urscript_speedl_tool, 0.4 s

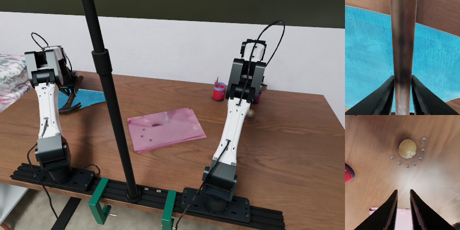R 306 556 788, -1 100 -1, 34 0 -94, 22. L -525 624 949, 0 99 16, 100 -1 8, 28. Camera 655, 0 63 78, 100 0 0

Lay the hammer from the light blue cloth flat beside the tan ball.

speedl(in_tool([0.000, 0.000, 0.000, 0.00, 0.00, 0.00]), a=5) # right
rq_move(193) # right
speedl(in_tool([-0.029, 0.029, -0.111, 0.02, -0.02, 0.07]), a=5) # left
rq_move(255) # left
